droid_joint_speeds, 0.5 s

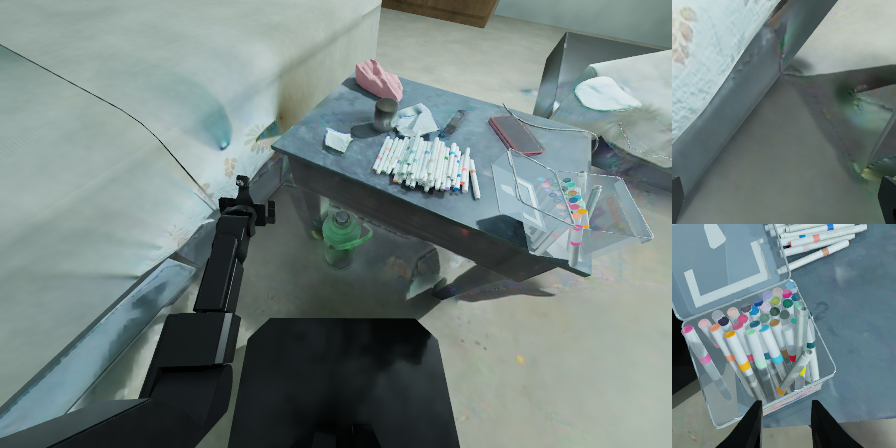R joints -100 95 96 -84 -98 66 63, 426 -478 221, 34 50 -80, 82 -57 -1, 25. L joints 5 -8 1 85 0 0 -34, 598 273 -120, 82 10 -56, 3 -99 -14, 99. Torso joints 200. Base. Camera 218 24 412, 50 0 -87, 0 -100 0

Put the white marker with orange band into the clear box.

done
